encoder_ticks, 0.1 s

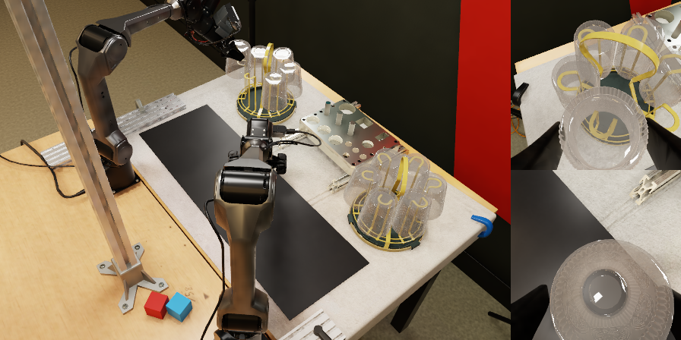R joints 49 101 -60 21 0 0, 300 54 70, 37 42 -83, 75 -66 0, 100. L joints 19 95 -80 45 25 32, 461 366 211, 63 -24 -74, -37 -93 -2, 69. Camera -220 -611 969, 41 54 -74, 79 -61 0
2601,3192,1365,2283,2046,2048,100,2267,3124,1136,2563,2332,2414,69

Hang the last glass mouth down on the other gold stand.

2599,3192,1364,2266,2044,2047,58,2263,3146,1210,2459,2322,2406,28
